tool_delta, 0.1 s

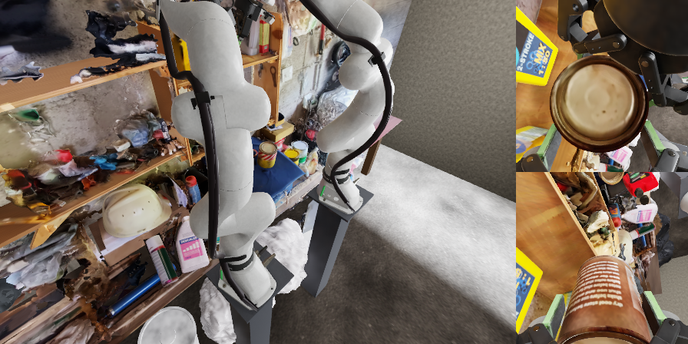R -100 299 1067, -42 89 -16, 42 3 -91, 86. L -137 260 1030, 14 91 40, 86 9 -49, 86. Camera 976, 0 66 75, 100 0 0

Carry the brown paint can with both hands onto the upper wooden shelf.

R500451503501503507500 L520461552490497504500
